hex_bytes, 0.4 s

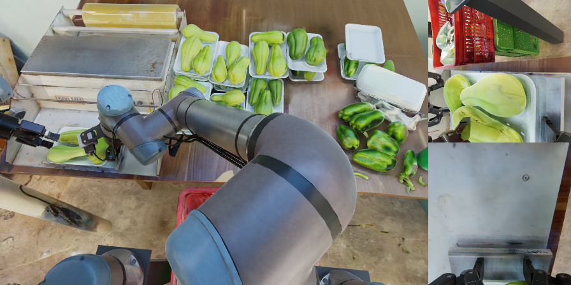R -361 707 332, -39 92 3, -9 -1 -100, 53. L -558 682 350, 72 69 -7, -69 72 6, 87. Camera 752, -4 89 44, 100 5 0

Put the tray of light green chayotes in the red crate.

8047FE7F680080080066C800800800800800800008
